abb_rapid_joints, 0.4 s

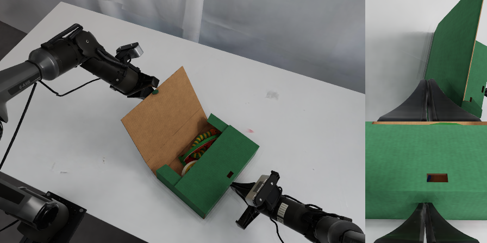R joints -11 106 -28 -80 -52 20, 256 -99 47, 22 81 -55, 96 -28 -2, 0. L joints 9 94 -66 -41 58 19, 354 182 168, 26 -55 -79, -3 -83 56, 0. Camera 26 -50 732, 45 20 -87, 41 -91 0
T_ROB_R: MoveAbsJ [-11.1,106.1,-27.6,-79.9,-52.5,20.4], vmax, fine, tool0;
T_ROB_R: g_MoveTo 0.0;
T_ROB_L: MoveAbsJ [8.6,94.3,-65.8,-41.5,57.7,18.6], vmax, fine, tool0;
T_ROB_L: g_MoveTo 0.0;

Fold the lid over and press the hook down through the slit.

T_ROB_R: MoveAbsJ [-11.2,105.8,-27.9,-78.9,-52.9,19.4], vmax, fine, tool0;
T_ROB_L: MoveAbsJ [-5.5,90.3,-62.3,-39.4,50.0,5.3], vmax, fine, tool0;
